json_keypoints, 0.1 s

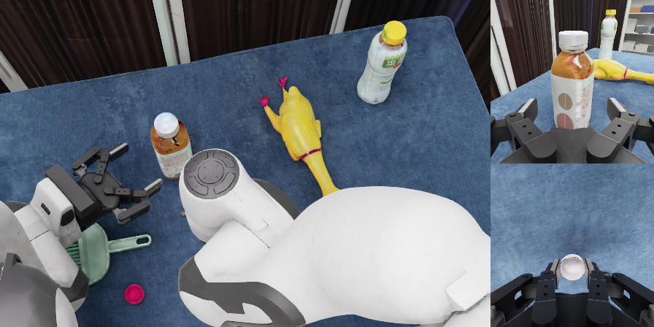R 406 5 65, -1 0 -100, -99 15 1, 30. L 556 125 103, 55 -79 -26, -82 -57 1, 85. Camera 153 3 1038, 37 -6 -93, -15 -99 0
{"right": {"points": [406.8, 5.4, 184.6, 430.5, 1.7, 64.4, 381.5, 8.9, 64.7]}, "left": {"points": [489.5, 220.3, 134.5, 513.0, 95.3, 103.4, 598.8, 155.6, 102.5]}}

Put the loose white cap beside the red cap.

{"right": {"points": [394.2, 33.9, 186.9, 404.3, 31.7, 66.9, 384.3, 35.6, 66.9]}, "left": {"points": [489.6, 220.6, 134.3, 513.1, 95.5, 103.5, 598.9, 155.9, 102.6]}}
